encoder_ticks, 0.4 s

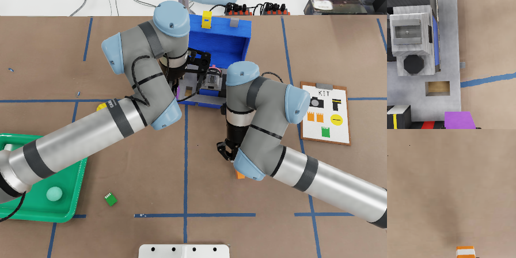R joints 36 -51 88 -114 137 45, 357 -166 55, -51 -9 -86, 9 -99 5, 21. L joints -40 -152 -65 -90 -113 41, 595 36 106, 2 4 -100, -98 21 -1, 36. Camera 186 -24 821, 35 0 -94, 0 -100 0
2452,1472,3047,747,3605,2554,21,1597,318,1311,1019,757,2514,36

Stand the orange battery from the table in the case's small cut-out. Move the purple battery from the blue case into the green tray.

2397,1546,3066,949,3147,2850,0,1614,567,957,1142,811,2583,0
